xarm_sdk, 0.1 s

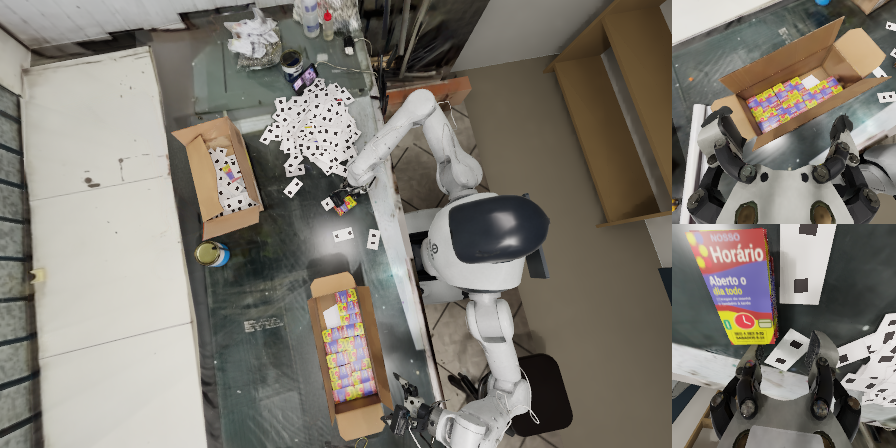R 366 -323 29, 15 8 -99, 48 -88 0, 62. L 356 442 347, 75 -32 -58, -40 -92 0, 120. Camera 475 48 1388, -2 -17 -99, -99 12 0
right.set_servo_cartesian([365.9, -323.1, 29.4, 179.8, -9.8, 28.8])
right.set_gripper_position(435)
left.set_servo_cartesian([356.4, 441.7, 346.8, -179.6, -54.4, -24.0])
left.set_gripper_position(850)

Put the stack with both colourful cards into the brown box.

right.set_servo_cartesian([378.6, -315.8, 30.4, 179.8, -9.9, 29.0])
right.set_gripper_position(439)
